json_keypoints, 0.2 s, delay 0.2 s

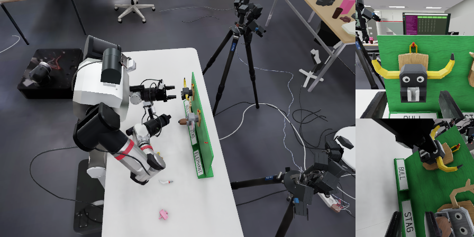R 264 69 191, 66 64 -39, 62 -18 77, 28. L 325 245 221, 100 -1 3, -1 -100 1, 69. Camera 231 -695 1285, 7 57 -82, 99 -13 0
{"right": {"points": [184.2, -7.4, 237.4, 249.0, 73.8, 172.6, 278.8, 65.1, 209.5]}, "left": {"points": [204.9, 246.4, 217.4, 324.5, 201.1, 221.3, 325.2, 289.7, 220.2]}}

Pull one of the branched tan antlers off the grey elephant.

{"right": {"points": [183.6, -15.7, 240.5, 257.3, 61.1, 179.9, 287.2, 44.4, 215.0]}, "left": {"points": [205.0, 246.1, 217.4, 324.6, 200.5, 221.4, 325.4, 289.8, 220.1]}}
